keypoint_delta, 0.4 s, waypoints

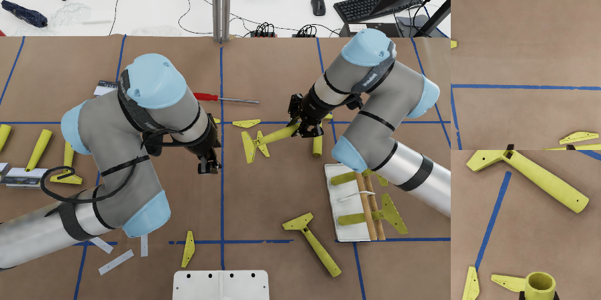R 213 649 322, -21 98 -7, 37 1 -93, 28. L -10 571 209, 28 96 0, -1 0 100, 53. Camera 779, 2 93 37, 100 -2 0

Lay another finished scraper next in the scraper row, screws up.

R391487386503499491469497541 L500500500501500505501500496
